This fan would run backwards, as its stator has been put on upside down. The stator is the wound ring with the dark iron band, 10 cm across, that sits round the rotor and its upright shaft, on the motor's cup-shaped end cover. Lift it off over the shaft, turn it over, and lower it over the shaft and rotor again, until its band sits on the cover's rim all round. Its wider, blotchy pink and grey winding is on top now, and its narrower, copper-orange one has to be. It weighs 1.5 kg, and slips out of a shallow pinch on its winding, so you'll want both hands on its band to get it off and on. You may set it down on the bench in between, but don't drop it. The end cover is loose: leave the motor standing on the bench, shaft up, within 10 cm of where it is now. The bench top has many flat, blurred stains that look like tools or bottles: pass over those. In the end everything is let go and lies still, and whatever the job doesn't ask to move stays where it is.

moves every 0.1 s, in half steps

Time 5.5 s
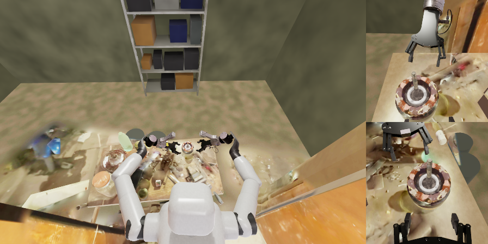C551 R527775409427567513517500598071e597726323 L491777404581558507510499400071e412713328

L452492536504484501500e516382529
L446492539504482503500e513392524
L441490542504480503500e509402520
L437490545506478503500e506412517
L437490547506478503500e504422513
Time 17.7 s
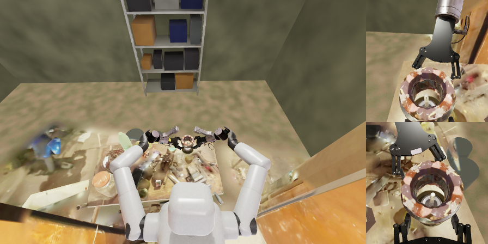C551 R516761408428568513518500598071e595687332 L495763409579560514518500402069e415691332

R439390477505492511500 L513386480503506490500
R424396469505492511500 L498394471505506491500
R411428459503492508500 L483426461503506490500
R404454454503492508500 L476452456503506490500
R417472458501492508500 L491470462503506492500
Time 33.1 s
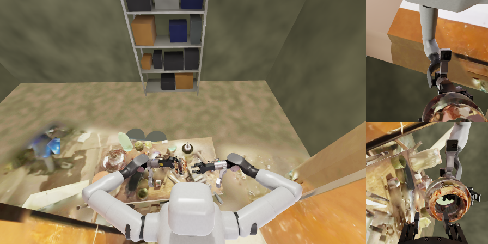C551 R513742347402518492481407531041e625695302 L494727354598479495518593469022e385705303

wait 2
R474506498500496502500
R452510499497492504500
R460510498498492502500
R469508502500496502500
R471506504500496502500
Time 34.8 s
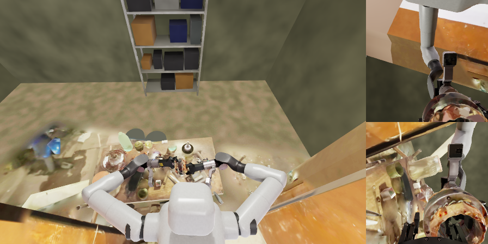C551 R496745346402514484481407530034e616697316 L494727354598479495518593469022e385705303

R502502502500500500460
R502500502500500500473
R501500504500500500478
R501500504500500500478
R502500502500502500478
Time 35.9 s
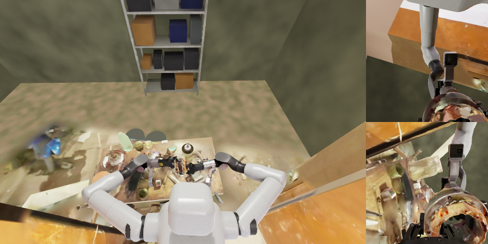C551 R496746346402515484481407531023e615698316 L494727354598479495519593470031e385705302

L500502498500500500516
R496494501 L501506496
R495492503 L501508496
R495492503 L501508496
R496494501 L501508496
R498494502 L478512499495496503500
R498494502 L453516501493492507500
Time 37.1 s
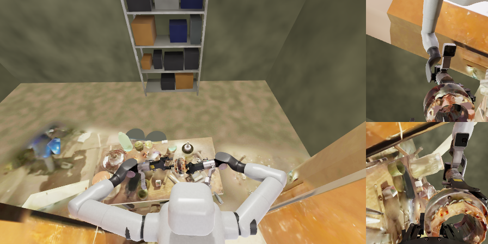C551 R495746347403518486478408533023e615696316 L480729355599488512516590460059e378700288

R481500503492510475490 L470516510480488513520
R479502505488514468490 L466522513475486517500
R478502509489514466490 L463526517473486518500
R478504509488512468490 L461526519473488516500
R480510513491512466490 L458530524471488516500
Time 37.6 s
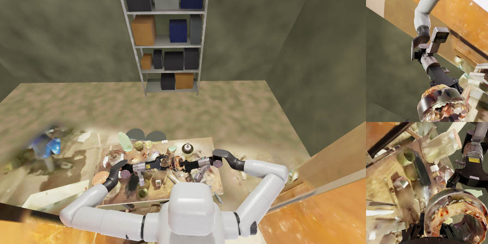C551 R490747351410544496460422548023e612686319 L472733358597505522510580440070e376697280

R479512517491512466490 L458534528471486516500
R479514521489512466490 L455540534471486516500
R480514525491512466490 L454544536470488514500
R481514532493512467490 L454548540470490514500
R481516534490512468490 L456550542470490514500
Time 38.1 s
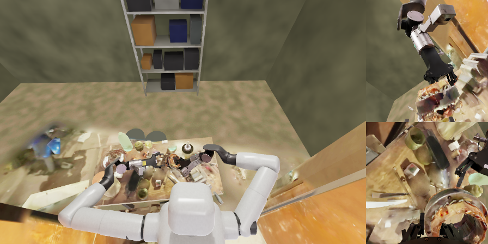C551 R485753356427569500447444563023e601677327 L463742366594522528508562422070e376696280

R481520536490512468490 L455554544470490514500
R482522540493514467490 L457558544470490514500
R490510529497508479490 L469540530480494509500
R490510529497506481490 L472542526481494507500
R489520535492512475490 L467556536475492508500
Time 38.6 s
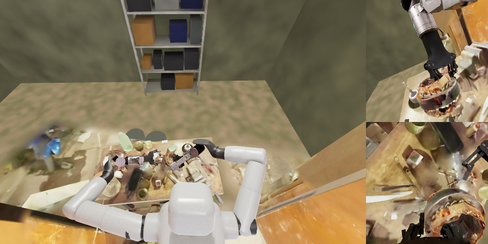C551 R481758363446584500443463574023e586673333 L456752375590535527510544411070e378695288

R489516533495508479490 L472550528478494509500
R489518531495508479490 L474552527478494509500
R491530535492512475490 L471562532475492508500
R493526533495508479490 L474556525479494507500
R495534534493510477490 L477560521478494509500
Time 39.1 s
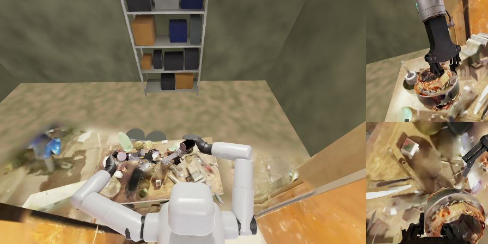C551 R478764370462592498444479580023e569673338 L451763382587544524512528405070e382697298

R496546540490514472490 L476572525472492510500
R497540534495510477490 L481560519477494509500
R499544532495508479490 L488558512480496509500
R499558534491510477490 L491564509478494509500
R501564536493512477490e427568504 L493568507477494509500
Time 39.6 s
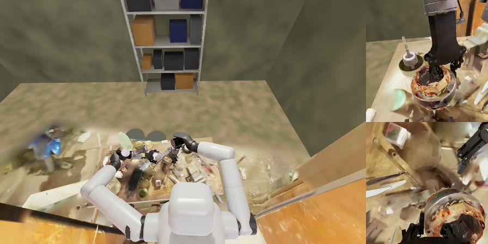C551 R475776377480598494449495586023e551681340 L449777387583553519516510402070e387699307

R503566525496508483490e449568501 L498564500478494509500
R502568514495506489490 L503564494480494509500
R505556505497502493490 L499542494487496506500
R512546504 L495520495495498505500
R513532508 L490508499
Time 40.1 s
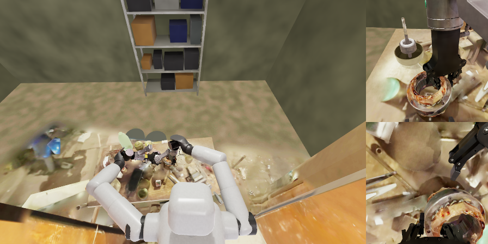C551 R474790379485599492451499587023e543693339 L451785386580558516518501402070e390702311

R513524506 L490506497
R508516501 L488506498
R512518502 L490508499
R514518500 L492506499
R514518498 L494504499
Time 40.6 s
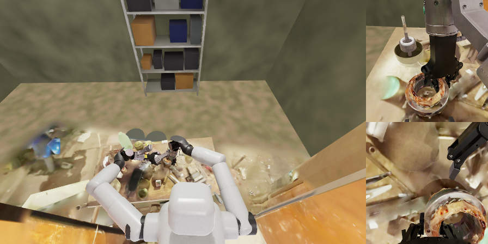C551 R473792380484598493452498588023e543697339 L450786386579559516519501402070e390702311

R514514498499500494518
R514512498499500494518
R516512498499500496515
R519512497497500493500
R519512497497500493500
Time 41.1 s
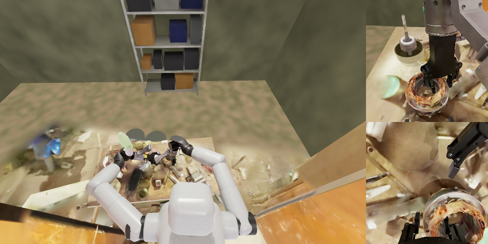C551 R473792381484598493452498588039e543698339 L450786386579559516519501402070e390702311

R517512496499500494500
R512508498
R510490499
R510472501
R507464505
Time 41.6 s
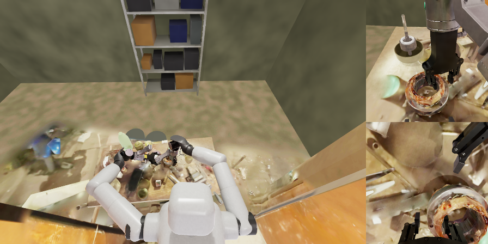C551 R475790380486599492451500587039e544697340 L450786386579559516519501402070e390702311

R505468505
R506474503
R506478503
R506482503
R504484503
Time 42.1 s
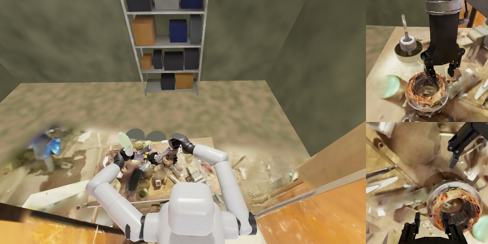C551 R476785381486599493451500587039e546693340 L450786386579559516519501402070e390702311

R504484503
R504484503
R504488503e510502501
R504492503e508506501
hold
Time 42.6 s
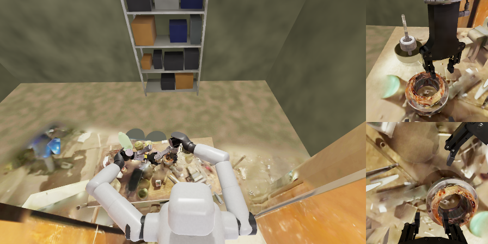C551 R476782381486599493451499587039e548692340 L450786386579559516519501402070e390702311

hold
hold
R504490501497510510500
R506478501495518520500
R515476508496524526500
R519480509496526528500
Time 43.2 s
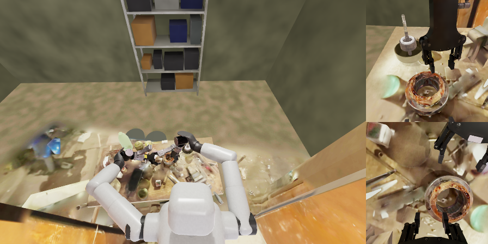C551 R478778382471595493464496593039e559693341 L450786386579559516519501402070e390702311

R525488508494526527531
R525496506494526527531
R527502508494526527520
R529506506494526527505
R527512508494526527500
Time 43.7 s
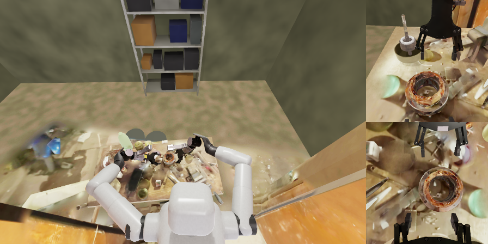C551 R484777384447585499489494599070e580700338 L450786386579559516519501402070e390702311

R527518506494526527500
R523524505494524527500
R520524503495520523500
R514522502495516518500
R508518501496512512500
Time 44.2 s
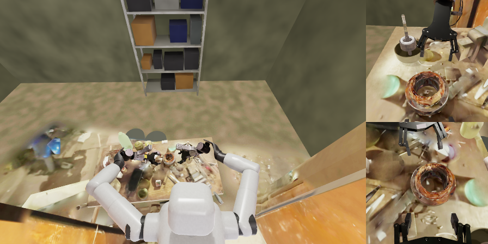C551 R488782386431572507508498600070e592710332 L450786386579559516519501402070e390702311

R504516501499510508500
R502514500499508508500
R502514500497508510500
R504516503499508508500
R506514503499506506500
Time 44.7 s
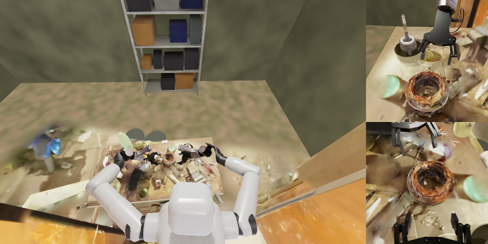C551 R489786386427567511515500599070e594714330 L450786386579559516519501402070e390702311

R502506500
hold
R501500504
R501500504
hold
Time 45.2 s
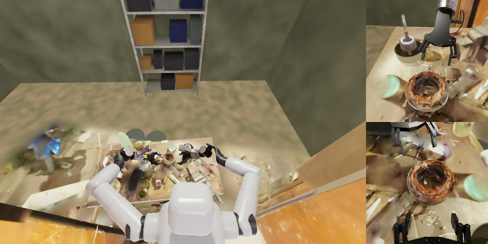C551 R489786386426567511515500599070e595714330 L450786386579559516519501402070e390702311

hold
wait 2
Re496472512
Re489446521
R504502503e480432525
R504500503e474430525
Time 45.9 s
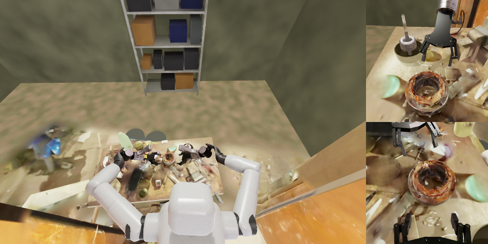C551 R488787385426567510515501599070e592707333 L450786386579559516519501402070e390702311

R505498507e468424524
R505492511e467428521
R510496514
R510496514
R507498509
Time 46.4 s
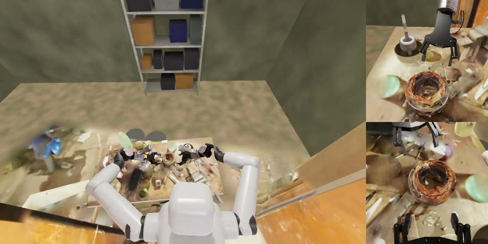C551 R488786386426567511515500599070e589699336 L450786386579559516519501402070e390702311

R505498507
R506502503
hold
hold
hold
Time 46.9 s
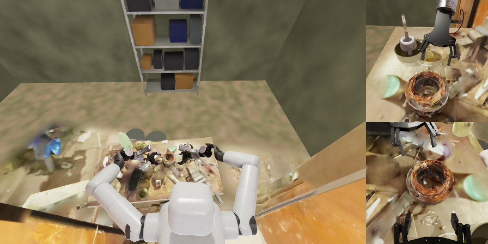C551 R489786386426567511515500599070e588697336 L450786386579559516519501402070e390702311

hold
hold
R490510501 L506512501
R481520503 L514524504
R469534502 L523536505
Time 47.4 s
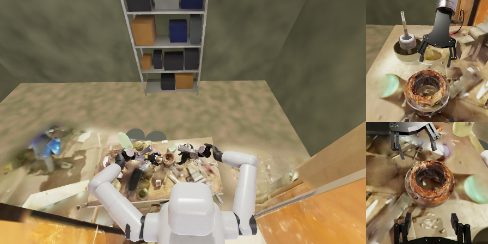C551 R487789387426567512516500599070e585698337 L451790387579559516519501402070e392703313

R465536503 L525538508
R474526500 L521528505
R480518501 L518516505
R479514503 L519512507
R480508501 L519506507
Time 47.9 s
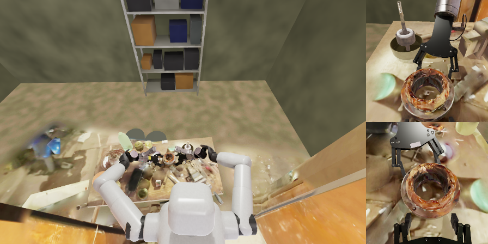C551 R481794388426567511515500599070e579703339 L456796388579559515519501402070e395707316

R484502500 L518500505
R490498499 L514496502500500498500
R492498497 L514494500
R490496497 L512494502
R488494496500498502500 L512494502501502496500
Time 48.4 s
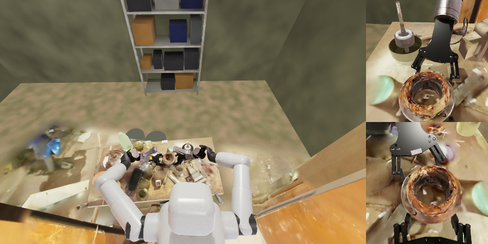C551 R479794388427567512516500599070e577703339 L458796388579559515519500402070e396707317

R486494496 L514492502
R485492494 L516494502
R483492493499498504500 L518492501
R481490491 L520492499
R477490491 L523490497
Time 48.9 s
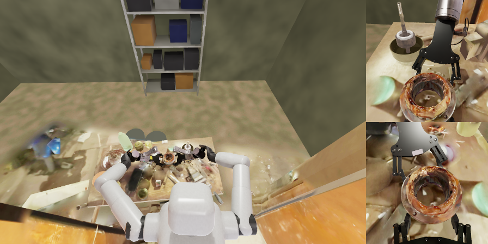C551 R479795388427567512516500599071e577703339 L458796388579559516519500402071e396707317

R475488490499496506500 L525490496501504496500
R477488491499496506500 L525490496501504494500
R477488489 L525490496501506494500
R477488489 L525490496501506496500
R477488489 L525490496501504496500
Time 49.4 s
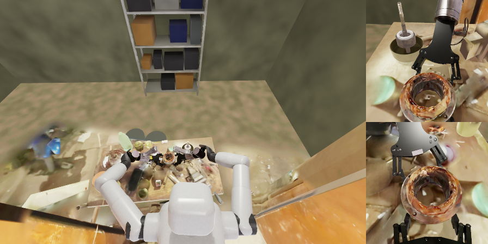C551 R479795388427567511515500599071e577703339 L458796388579559516519500402071e396707317

R477488489 L525490496501504496500
R477488489 L525490496501504496500
R477488489 L525490496501504496500
R477488489 L525490496501504496500
R477488489 L525490496501504494500
R477488489 L525490496501504494500
R477488489 L525490496501504496500
R477488489 L525490496501504496500
R477488489 L525490496501504496500
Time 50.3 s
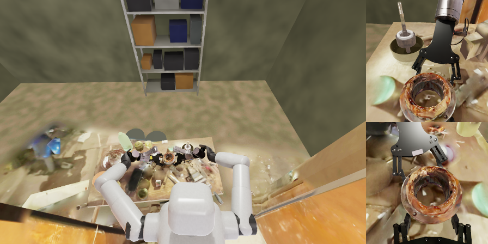C551 R479795388427567511515500599071e577703339 L458796388579559516519500402071e396707317

R477488489 L525490496501504496500
R477488489 L525490496501504496500
R473486490501498506494 L529488496503504494494
R469482489501496506494 L531484496503506494494
R467478489501496506494 L533482499503506492494
R465474489501496508504 L535478499503506492504
R465470489501496508500 L536474499503506492500
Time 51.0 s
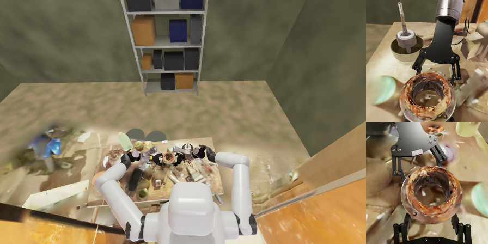C551 R478795388427567512516500599071e577703339 L458796389579559516519501402071e396707317

R465466491501496508500 L538470501503506492500
R465448491501496510500 L538452501503506492500
R465430493501496510500 L536434503503506490500
R465414493503496510500 L538416503505506491500
R467408493503496510500 L538410501505506491500
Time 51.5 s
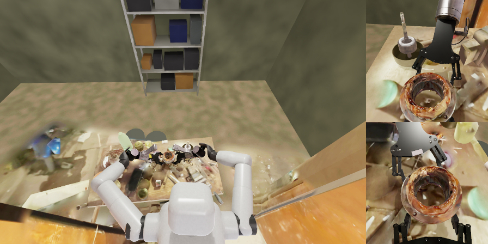C551 R478787388427567512516500599071e579698339 L458788388579560516519500402071e393703315

R469396493503496510500 L540398504505506491500
R471388494503494510500 L540390502505506491500
R474380496503494510500 L544380504505506491500
R476378497503496508500 L546378505505508493500
R493380505503496508500 L563380513505508493500
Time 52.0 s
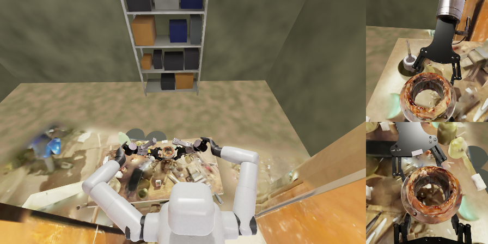C551 R480767389427568512516500599071e585687337 L459769389578560515520499402071e390694311

R508384513503494510500 L578384519507508491500
R527400522503496510500 L595398526507508491500
R536414527503496508500 L607410532505508491500
R536428527503496508500 L609424532505510491500
R533438525503496508500 L603434529505510493500
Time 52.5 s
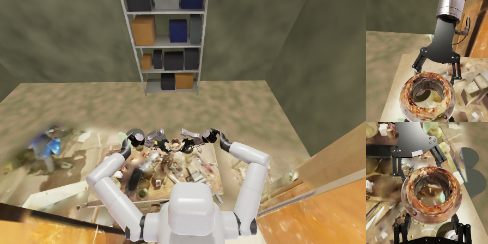C551 R495752397427567512517500599071e592680333 L474754398579560515519500402071e395689317

R518450517503494508500 L588444519505508493500
R518454519503494508500 L590450519505508491500
R525458520503494508500 L598452520503508490500
R518462515503494508500 L591456515503510492500
R516480516503496508500 L589472515503510492500
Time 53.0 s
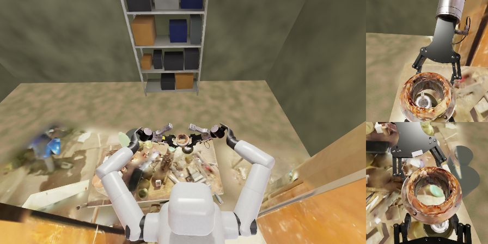C551 R507748405427567513517500599071e595680331 L487750405579560515519500402071e404689325

R521494519503494508500 L594488518503508490500
R509496509501494506500 L582488508503508490500
R493512503501496506500 L566504502503508490500
R487532504501496508500 L561524501503508490500
R482526497499494508500 L555516496501508492500
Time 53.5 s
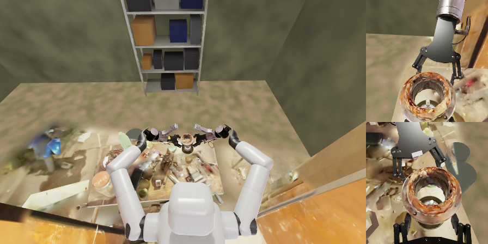C551 R516756409427567514518500598071e595685332 L495759410579559515519500402071e413694331

R475528494501494506500 L548520493501508492500
R472540496503494507500 L545530494503508490500
R471548490501494506500 L542540488501508492500
R469542489499494506500 L540534488501508492500
R467530491501494508500 L540520490503506492500
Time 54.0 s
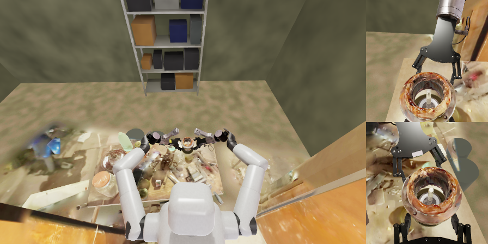C551 R517770410427567514518499598071e593692334 L496772410579559515518500402071e417701333

R467524491501494508500 L538514489503506492500
R467518493501496506500 L540508492503508490500
R467514493501496506500 L540508492503508490500
R467516493501494506500 L540508490501506492500
R467518493501494506500 L540508490501506492500
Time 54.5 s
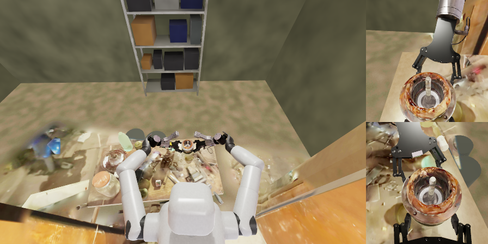C551 R517779410427567514518499598071e591697335 L496781410579559515518500402070e420707333

R467516493501496506500 L540508492503506492500
R467516493501496508500 L540508492503508492500
R467508493501496508500 L540500492503506492500
R467502493499494506500 L540494492501506492500
R470496496501494506500 L537488493501506490500
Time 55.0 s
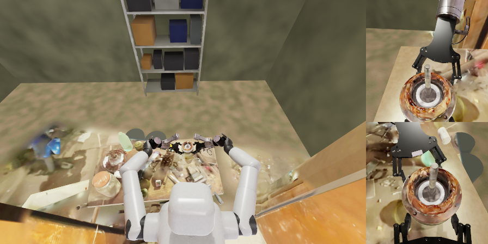C551 R517786410427567513518500598071e588701336 L496788410579560515518500402070e423711334

R471494494501496506500 L535488493501506492500
R477494495501496506500 L531488492501506492500
R479494495501496504500 L527488496503504494500
R482496495 L523488495501504494500
R486494498499498504500 L519488497501504494500
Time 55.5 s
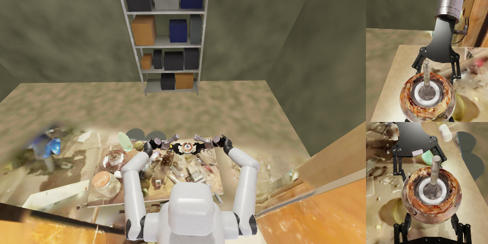C551 R517788409427567513517500599070e588703336 L496790409579559514517500402069e424712334

R488494498 L516488498
R490494501500500502514 L514492500501502496514
R494496501 L508494501
R496498499 L506496501500500498500
R496498499 L506496499
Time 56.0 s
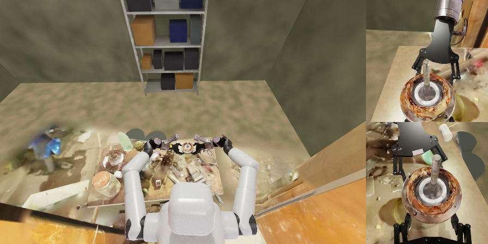C551 R517788409427567513517500599070e588703336 L496790410580558514517500401070e424713334

R496498499 L506496499
R496498499 L506496499
R496498499 L506496499
R496498499 L506496499
R496498499 L506496499
R496498499 L506496499
R496498499 L504496499
L504496499
L504496501
L504496501
L504496501
L504498501
L504498501
L504498501
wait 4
R508500501 L494498501
R516500502500502498500 L484500502502500502500
R535490499 L466490499
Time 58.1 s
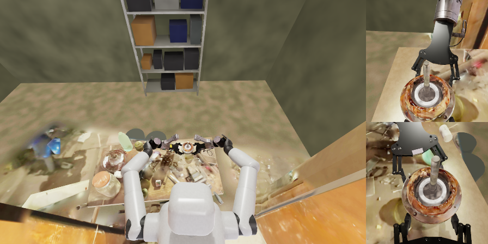C551 R518787409426566513517500599071e589702335 L496788409581558513516500401071e423712333

R551480495 L448482497
R570464494 L430466496
R574448490 L422454495
R565448495 L432454498
R551456495 L446462498
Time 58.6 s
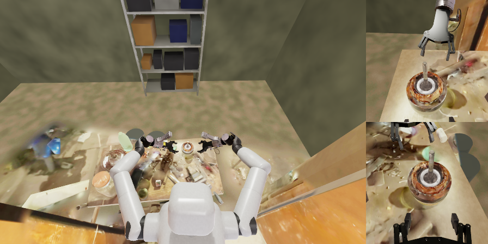C551 R530776407426566513517500598071e598695331 L484776407581557513516501401071e412704330

R531478496 L466484499
R518496499 L475502503
R513508496 L484512502
R514508498 L484514502
R514508500 L482514501
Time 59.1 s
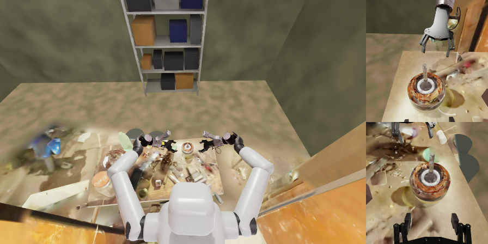C551 R532774407426566513517500598071e600693330 L483774407581558513516501401071e410702329

R514508500 L482514501
R510504499 L488508502
R508502501 L492506503
L496504501
hold
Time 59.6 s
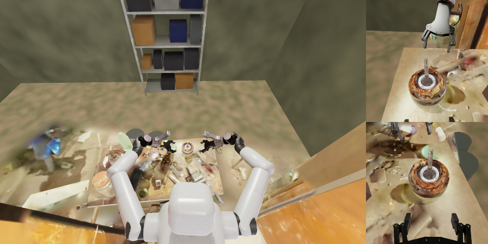C551 R533774407427567513518500598071e600693330 L481775407580559514517501401071e410702329

hold
hold
hold
hold
hold
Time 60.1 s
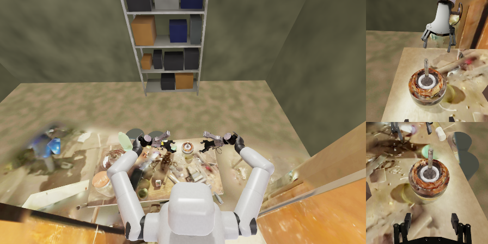C551 R533774407427567513518500598071e600693330 L481775407580559514517501401071e410702329

hold
hold
hold
hold
hold
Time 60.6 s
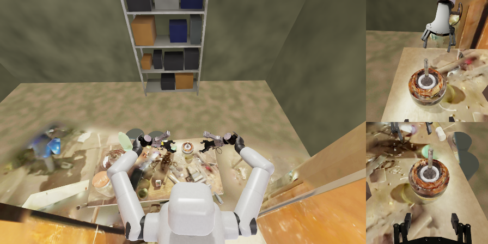C551 R533774407427567513518500598071e600693330 L481776407580559514517501401071e410702329

hold
hold
